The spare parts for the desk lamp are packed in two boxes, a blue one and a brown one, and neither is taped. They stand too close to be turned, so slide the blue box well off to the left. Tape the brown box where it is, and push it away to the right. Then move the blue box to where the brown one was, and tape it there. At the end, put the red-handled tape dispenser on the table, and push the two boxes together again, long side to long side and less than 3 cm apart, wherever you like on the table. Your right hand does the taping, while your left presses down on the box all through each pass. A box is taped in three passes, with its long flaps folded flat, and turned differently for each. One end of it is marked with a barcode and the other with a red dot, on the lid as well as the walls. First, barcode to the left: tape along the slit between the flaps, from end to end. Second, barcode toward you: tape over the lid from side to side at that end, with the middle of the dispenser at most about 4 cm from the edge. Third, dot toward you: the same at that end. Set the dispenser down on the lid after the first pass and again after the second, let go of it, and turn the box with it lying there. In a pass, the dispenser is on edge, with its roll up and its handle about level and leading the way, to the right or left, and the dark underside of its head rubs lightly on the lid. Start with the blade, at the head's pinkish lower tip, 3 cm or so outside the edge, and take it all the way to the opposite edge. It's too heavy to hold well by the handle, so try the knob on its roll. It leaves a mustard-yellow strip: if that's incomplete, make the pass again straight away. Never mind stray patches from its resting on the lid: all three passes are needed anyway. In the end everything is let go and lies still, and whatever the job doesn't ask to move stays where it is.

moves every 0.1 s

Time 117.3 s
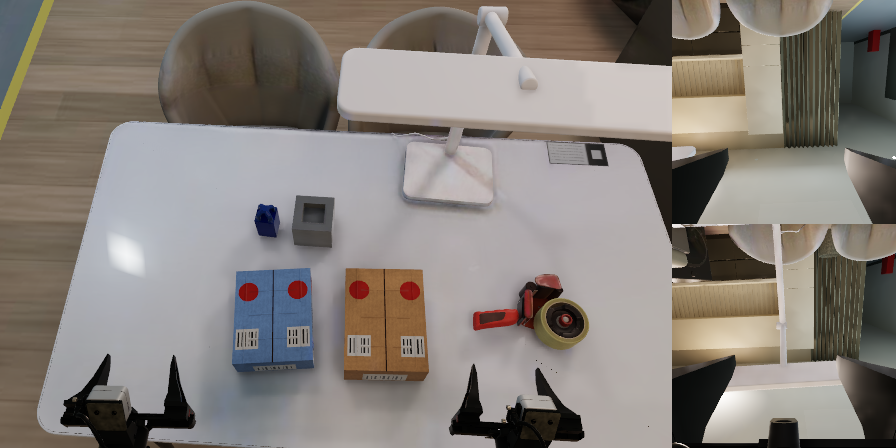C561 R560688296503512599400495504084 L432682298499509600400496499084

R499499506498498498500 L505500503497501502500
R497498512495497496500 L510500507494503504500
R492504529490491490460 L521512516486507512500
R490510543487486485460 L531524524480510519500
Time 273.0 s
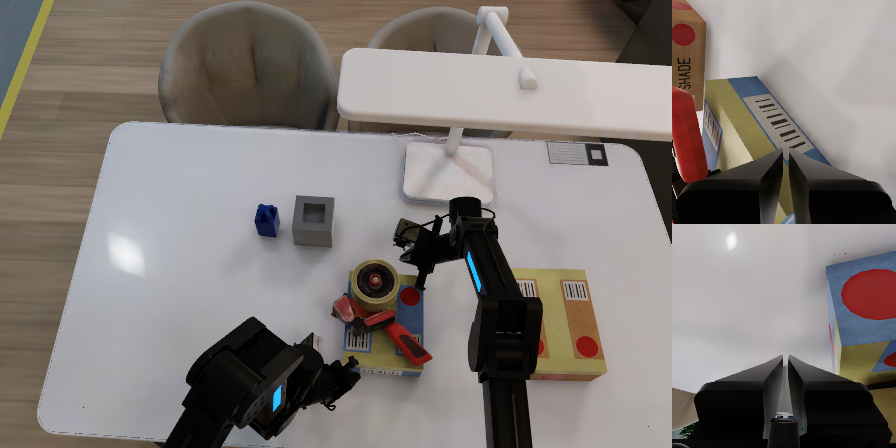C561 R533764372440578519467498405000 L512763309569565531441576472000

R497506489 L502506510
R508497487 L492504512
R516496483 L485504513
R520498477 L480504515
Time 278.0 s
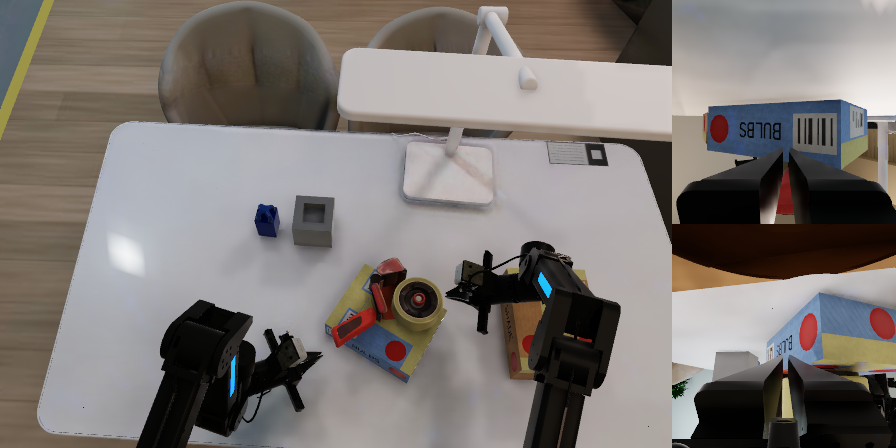C561 R556759350424564516480500402000 L492764320584536541456500590000

hold
R494505500 L509502505
R487511501 L517505512
R483515502 L521507515
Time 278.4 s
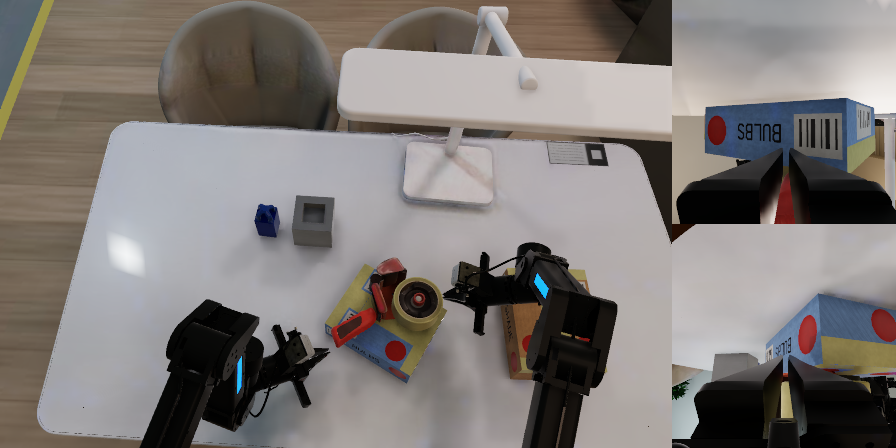C561 R554761350424564516480500402000 L497765322585535540458499591000

R482517503 L520509515
R487514497 L514506514
R491508491 L508503513
R496503485 L500502515
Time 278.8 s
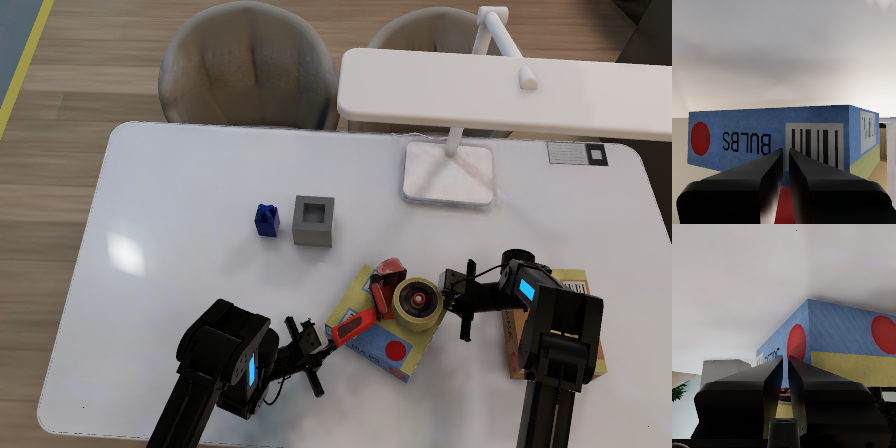C561 R549765348424563515480499402000 L502767327585536540458499591000

R500499483 L497501517
R501501475 L494501521
R500503469 L492500525
R497505463 L494499531501497500500
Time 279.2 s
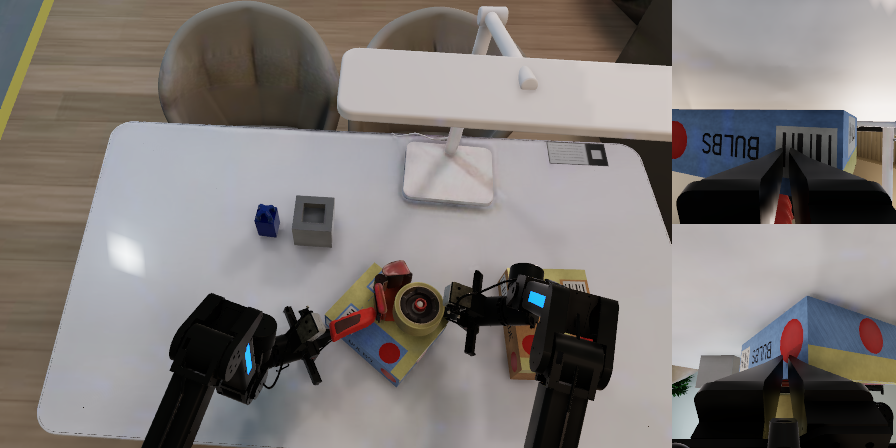C561 R550763340425563519478502403000 L500767334585536538458502591000

R493506460497498500500 L497499533502497500500
R488506459497498500500 L502500531
R484505460498498500500 L506500528
R480503465 L509500524
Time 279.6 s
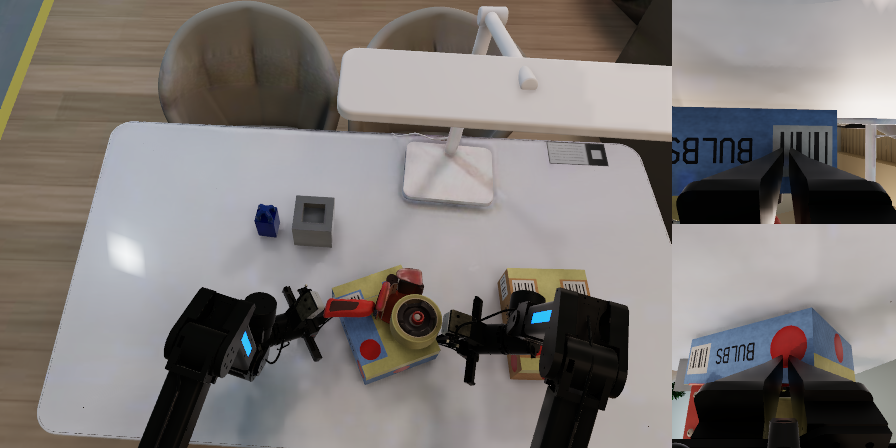C561 R548764326425564518478501402000 L500767345584535541456501590000

R478502469 L512501520
R479501476 L513501515
R480501481 L514501510
R486501489 L510502504
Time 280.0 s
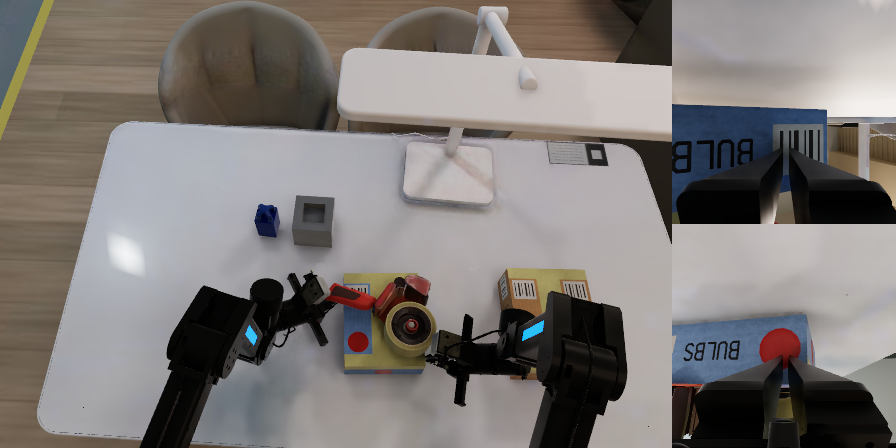C561 R543764317425564517479501402000 L503767353583536543455499589000

R492500495 L507502499
R499500497 L502502496
R503500497 L498501497
R513494495 L490497494497502500500
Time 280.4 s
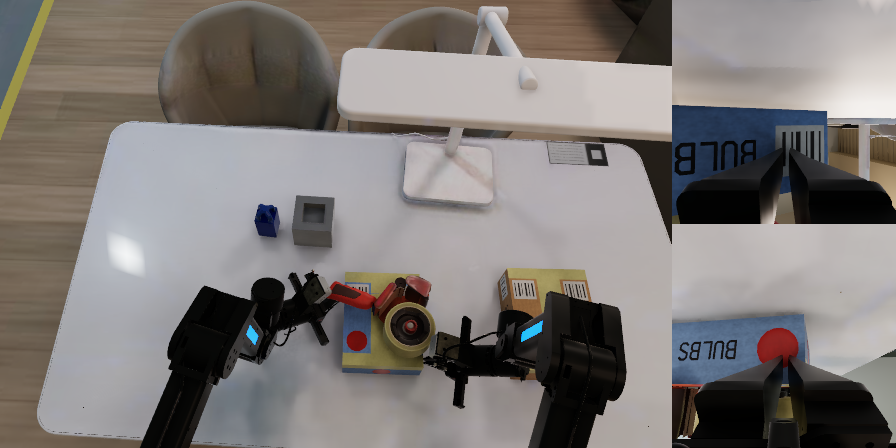C561 R543764316425564516480500402000 L502768352583536541455501590000

R521490494 L480492493497501500500
R537480494500495494500 L468478497486496504500
R546472494501490487500 L462467498475492508500
R536467498502481472540 L464458499462488512500
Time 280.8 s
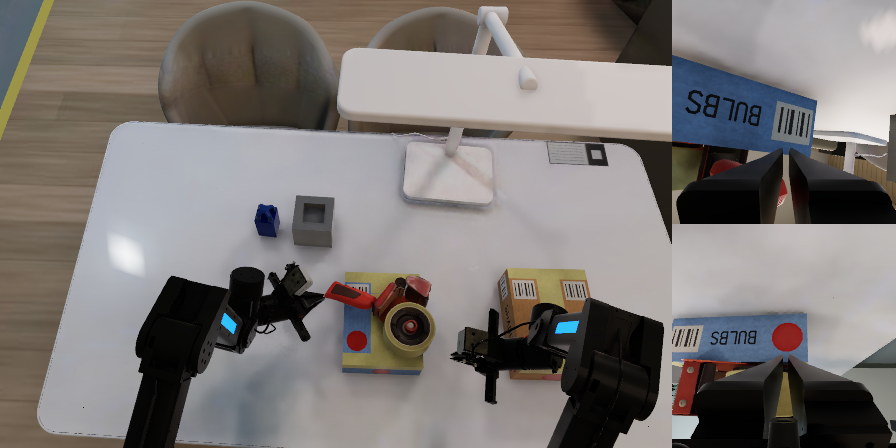C561 R557755316431571513486504401005 L491758349579550536450518585000

R521468501502474461540 L466460495452486515500
R497466509504471455535 L466464489445484518500
R486466511506472453516 L464464485443483519500
R476467512509474453505 L470474481447485518500
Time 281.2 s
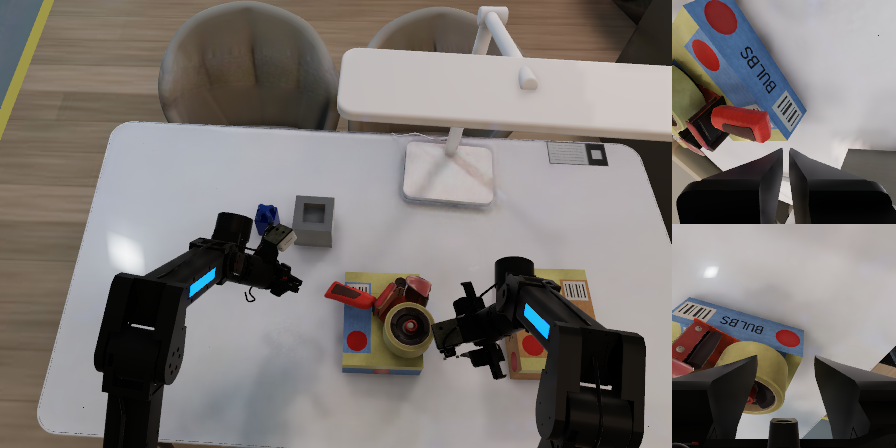C561 R554741321476597504528511405045 L480741349563577508431551551000

R473468514512475453500 L477482479451487516500
R470473514515477453500 L490501478466491511500
R468477515518479454500 L498510479480495507500
R474493513517485464500 L501508491492497504500
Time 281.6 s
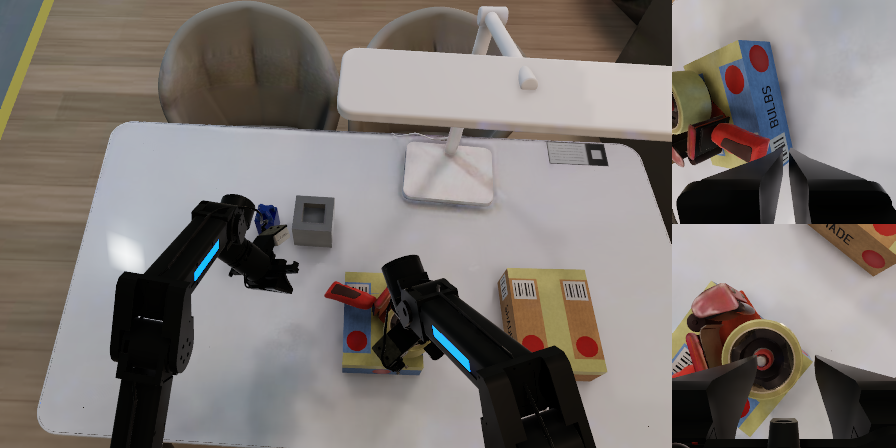C561 R542732324522595521560504420045 L477740343555582484421557524000

R481505512514490473500 L501502498497499502500
R494514508508496485500 L499499501
R501514507505500493500 L498500501
R503508505503501497500 L498500500
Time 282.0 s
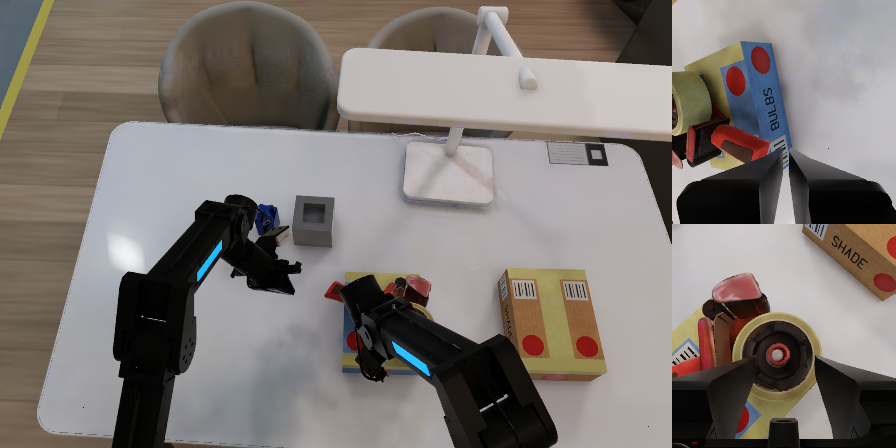C561 R536737326538586534568499427045 L478740343554582483421557522000

R504502504503501497500 L498500500
R503499503502500498500 L498500501
R503499502
R503499502
